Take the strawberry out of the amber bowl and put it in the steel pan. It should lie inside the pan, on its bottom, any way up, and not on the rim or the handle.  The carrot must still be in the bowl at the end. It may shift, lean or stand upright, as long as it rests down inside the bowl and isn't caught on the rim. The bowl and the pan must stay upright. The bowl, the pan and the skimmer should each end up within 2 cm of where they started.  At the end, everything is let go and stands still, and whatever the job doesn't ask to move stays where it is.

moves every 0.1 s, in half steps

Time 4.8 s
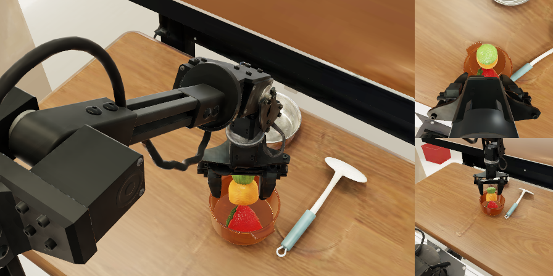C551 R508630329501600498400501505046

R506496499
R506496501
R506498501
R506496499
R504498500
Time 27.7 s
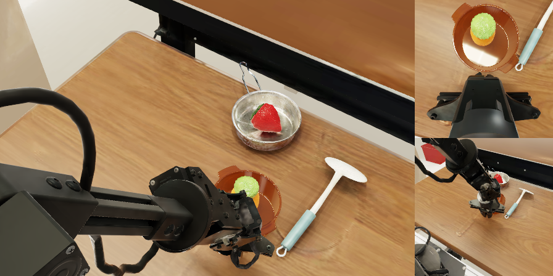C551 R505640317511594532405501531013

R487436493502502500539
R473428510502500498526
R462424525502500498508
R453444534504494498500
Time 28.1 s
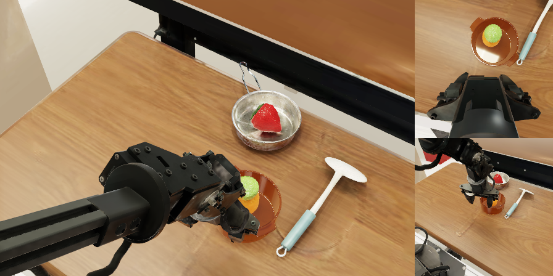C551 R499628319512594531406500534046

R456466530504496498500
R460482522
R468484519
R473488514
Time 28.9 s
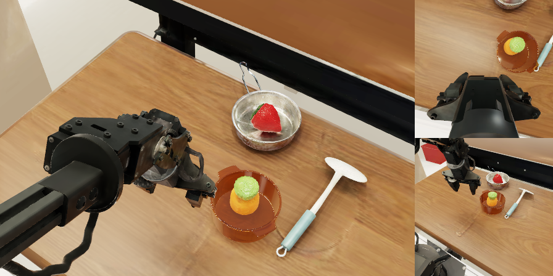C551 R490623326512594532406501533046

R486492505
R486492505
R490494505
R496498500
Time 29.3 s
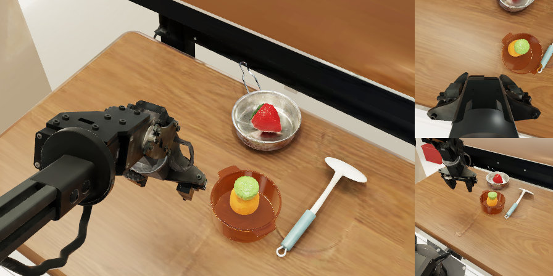C551 R488622327512594532405501533046

hold
hold
hold
hold
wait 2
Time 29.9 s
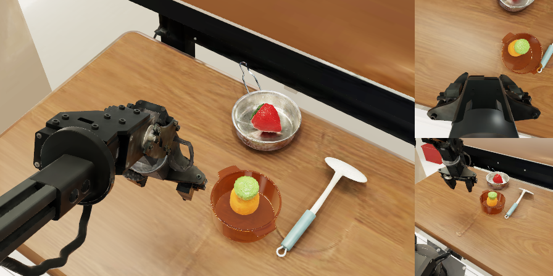C551 R488622327512594532405501532046

hold
hold
hold
hold
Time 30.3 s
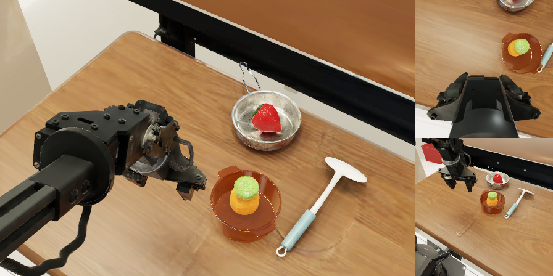C551 R487622327512594532405501533046

hold
hold
hold
hold
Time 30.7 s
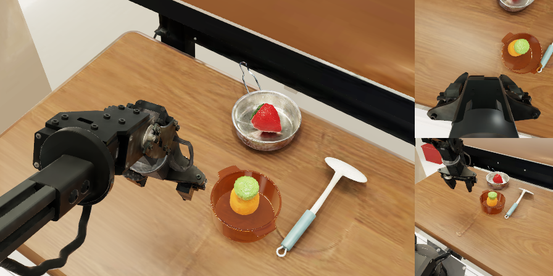C551 R487622327512594532405501533046

hold
hold
hold
hold
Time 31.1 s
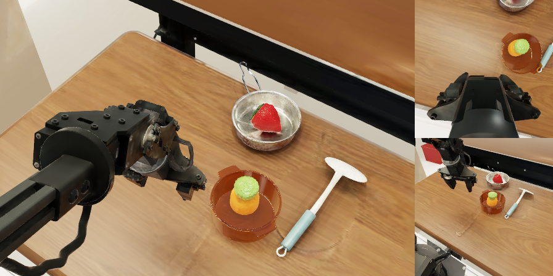C551 R487622327512594532405501533046

done
